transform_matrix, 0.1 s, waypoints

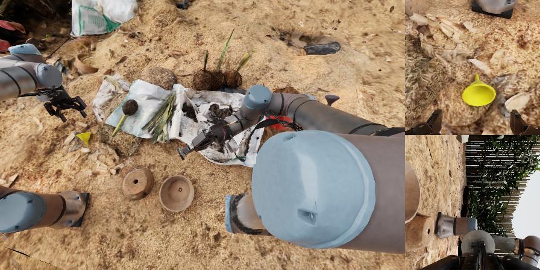R 212 -94 231, -51 86 0, 0 0 100, 5. L 400 471 100, -46 -12 -88, -26 96 1, 88. Camera 46 -163 788, 38 2 -93, 2 -100 -1
right matrix: -0.860 -0.001 -0.510 0.212 -0.510 0.003 0.860 -0.094 0.001 1.000 -0.003 0.231; gripper: 0.005
left matrix: -0.850 -0.264 -0.456 0.400 -0.238 0.964 -0.115 0.471 0.470 0.010 -0.883 0.100; gripper: 0.088

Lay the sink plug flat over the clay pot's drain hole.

right matrix: -0.858 0.003 -0.513 0.212 -0.513 0.002 0.858 -0.094 0.004 1.000 0.000 0.230; gripper: 0.000
left matrix: -0.822 -0.313 -0.476 0.395 -0.271 0.950 -0.156 0.484 0.501 0.001 -0.865 0.096; gripper: 0.087
